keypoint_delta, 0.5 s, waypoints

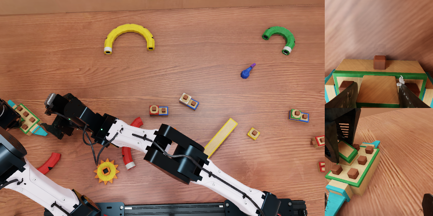R -371 839 287, -89 33 31, 35 9 93, 91. L -497 854 263, 2 100 -1, -77 2 63, 39. Camera 908, -1 94 34, 100 1 0

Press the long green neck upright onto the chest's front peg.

R519494490515509545501506478 L498467502492496509485503514
